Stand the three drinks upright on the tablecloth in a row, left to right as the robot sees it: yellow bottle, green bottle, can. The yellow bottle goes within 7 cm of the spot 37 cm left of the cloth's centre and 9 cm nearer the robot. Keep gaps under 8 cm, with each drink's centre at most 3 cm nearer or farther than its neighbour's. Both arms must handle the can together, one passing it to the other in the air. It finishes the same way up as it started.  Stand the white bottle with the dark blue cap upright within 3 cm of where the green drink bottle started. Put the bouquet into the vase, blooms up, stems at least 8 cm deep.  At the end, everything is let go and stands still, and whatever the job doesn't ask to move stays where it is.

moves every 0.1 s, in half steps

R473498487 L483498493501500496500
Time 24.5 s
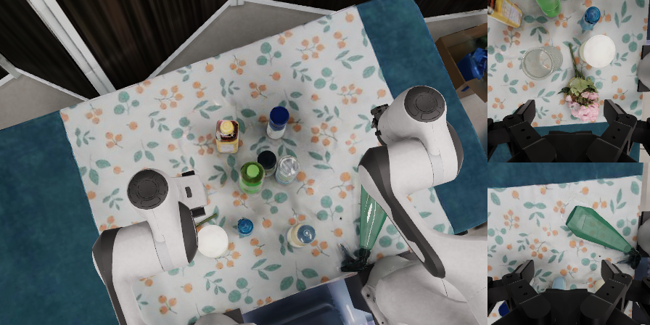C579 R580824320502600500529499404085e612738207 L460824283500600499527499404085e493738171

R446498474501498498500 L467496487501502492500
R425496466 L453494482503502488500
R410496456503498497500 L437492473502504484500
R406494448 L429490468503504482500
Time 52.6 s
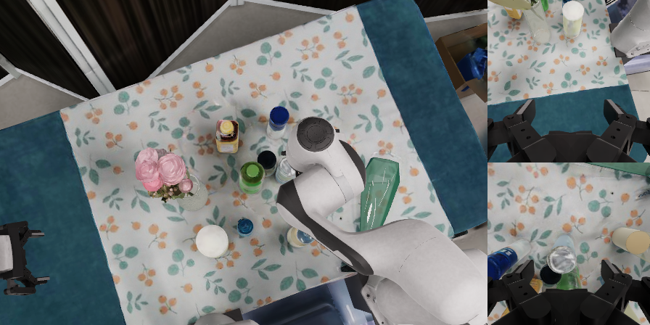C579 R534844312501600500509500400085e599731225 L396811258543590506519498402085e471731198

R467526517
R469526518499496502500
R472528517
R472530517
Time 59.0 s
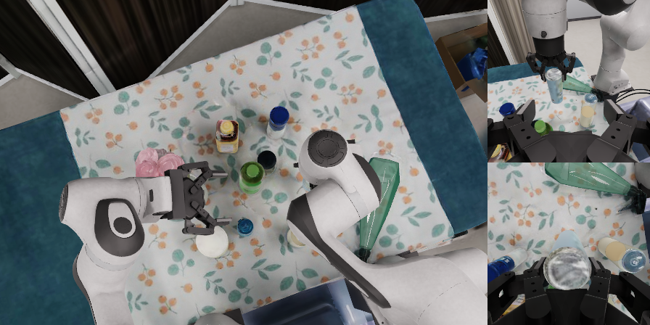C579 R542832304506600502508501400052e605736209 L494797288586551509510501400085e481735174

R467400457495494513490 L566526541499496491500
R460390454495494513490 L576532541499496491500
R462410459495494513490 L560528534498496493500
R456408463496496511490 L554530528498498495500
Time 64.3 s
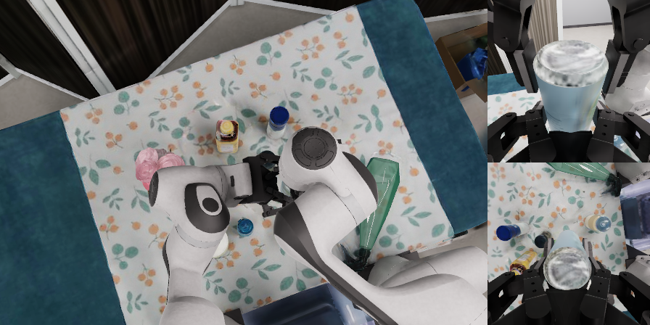C579 R527800296500600500511500401052e608737207 L532815297588546510511499401050e479732184

L501506496
L501506496
L501506496
L501506496
L501504496
L501504496
L501504496
L501504496
L501502496
L501502496
L501502496
L500502496
R500500500500500500533 L500502496
R500500500500502500533 L500502496
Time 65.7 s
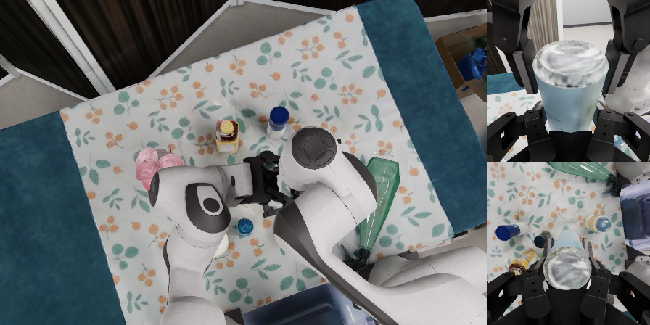C579 R528800296500600500511500401052e608737207 L532815297588547510511499401049e479732184

R500500500500502500533 L500502496
R500500500500502500527
R503482499498502499515 L498490499
R506462500 L496484505
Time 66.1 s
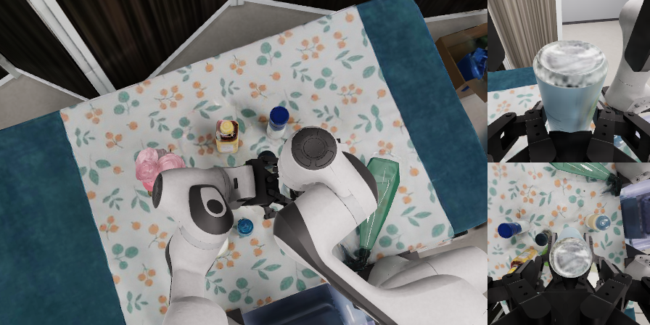C579 R527797296499600500512500401085e608737207 L533817296587549509511499401049e480732184

R519442507 L496484505
R532428517 L496484505
R539436522 L497484503
R560450534 L486466492
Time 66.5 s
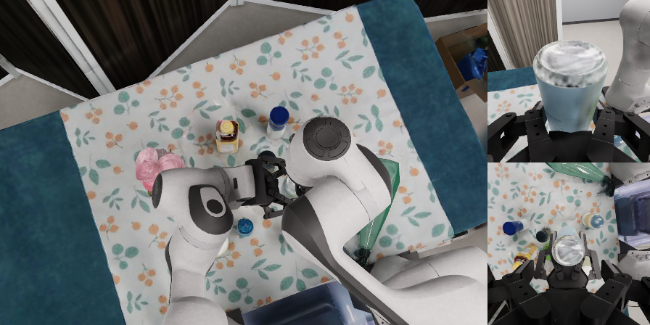C579 R528787295497600498512499401085e608737207 L533817296587549509511499401049e480732184

R576464541503504493500 L478448479
R584478544506504491500 L473438470
R579486540506504491500 L464422454499498497490
R571492532506502491500 L456416442
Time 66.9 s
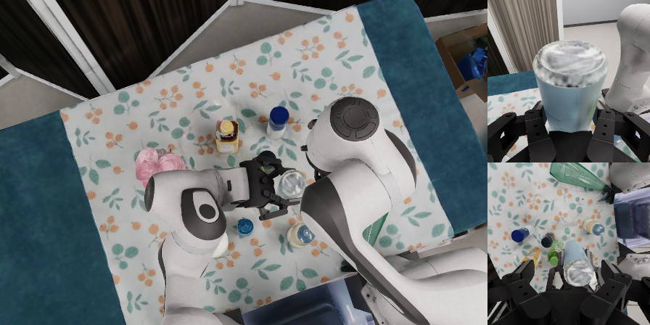C579 R537780301496600498512498401085e609737208 L530811295588547511512501401049e480734178

R566496528506502491500 L454412432496496499490
R554500521506502491500 L462430438
R541506516506504491500 L462434433496496500490
R532510512506504491500 L461438431496496500490
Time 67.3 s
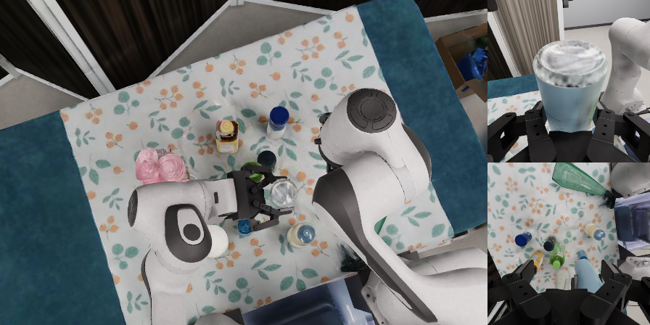C579 R542778303496600498512498401085e610737208 L524800289588546513513503401049e481740165

R527512508506504491500 L456434427493496502490
R525512508506504490500 L462446438494496500490
R525512508506504490500 L457446436494494500490
R525512508506504491500 L454448430493494502490
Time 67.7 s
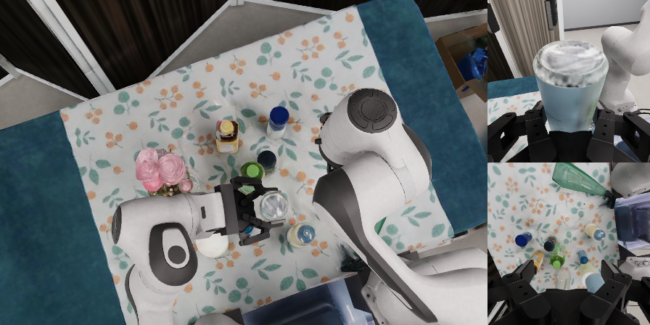C579 R542778303496600498512498401085e610737208 L518792282588546514515502401049e484746156

R525512508506504491500 L448446424493494502490
R525512508506504491500 L457456436495496502490e527552442
R524512510506504491500 L452458432496496500490e530554445
R524512510504504491500 L448462426493494502490
